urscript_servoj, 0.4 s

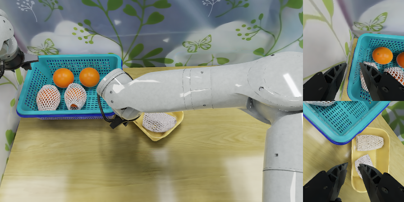R joints 9 -71 -20 -100 150 43 -63, 421 3 116, 28 -2 -96, 60 -77 19, 32. L joints -27 -56 53 -61 -148 48 34, 601 379 181, 32 25 -91, 14 -97 -22, 34. Camera 92 -27 772, 50 -5 -86, -10 -100 0
servoj([0.1519, -1.2411, -0.3461, -1.7389, 2.6116, 0.7458, -1.0975]) # right
rq_move(153) # right
servoj([-0.4768, -0.9748, 0.9297, -1.0705, -2.5842, 0.8343, 0.5974]) # left
rq_move(145) # left

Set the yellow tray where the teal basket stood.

servoj([0.0980, -1.2533, -0.3582, -1.7046, 2.5089, 0.7492, -1.0381]) # right
rq_move(149) # right
servoj([-0.4786, -0.9769, 0.9333, -1.0704, -2.5873, 0.8328, 0.5949]) # left
rq_move(148) # left
